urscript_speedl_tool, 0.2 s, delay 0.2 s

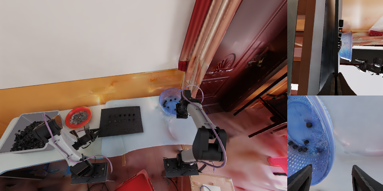R 263 742 418, 1 96 28, -5 28 -96, 50. L -338 859 338, 74 10 66, 8 -99 7, 2. Camera 944, 0 79 62, 100 0 0

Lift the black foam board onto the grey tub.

speedl(in_tool([0.000, 0.000, 0.000, 0.00, 0.00, 0.00]), a=5) # right
rq_move(113) # right
speedl(in_tool([-0.008, 0.060, -0.016, -0.03, 0.00, -0.01]), a=5) # left
rq_move(255) # left
